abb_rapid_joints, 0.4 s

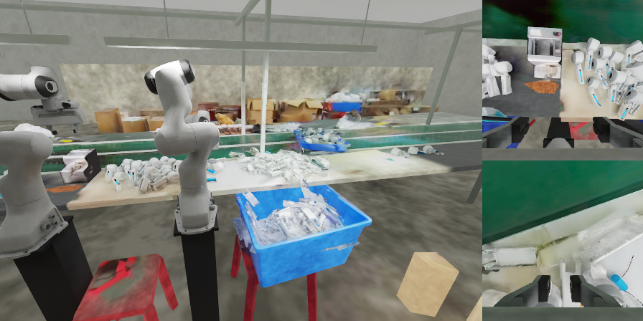R joints 28 35 -35 -118 29 133 37, 543 -361 73, -17 5 -98, -31 -95 1, 22. L joints 0 -38 1 -158 -1 120 44, 336 298 314, 1 -2 -100, 3 -100 2, 78. Camera -804 -339 559, 91 -19 -37, -20 -98 0
T_ROB_R: MoveAbsJ [27.6,34.7,-34.6,-118.0,29.5,133.0,36.6], vmax, fine, tool0;
T_ROB_R: g_MoveTo 22.4;
T_ROB_L: MoveAbsJ [-0.4,-37.9,0.6,-157.5,-1.1,120.3,44.2], vmax, fine, tool0;
T_ROB_L: g_MoveTo 77.7;

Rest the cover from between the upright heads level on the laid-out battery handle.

T_ROB_R: MoveAbsJ [26.0,38.3,-32.1,-117.9,32.5,136.3,34.6], vmax, fine, tool0;
T_ROB_R: g_MoveTo 22.8;
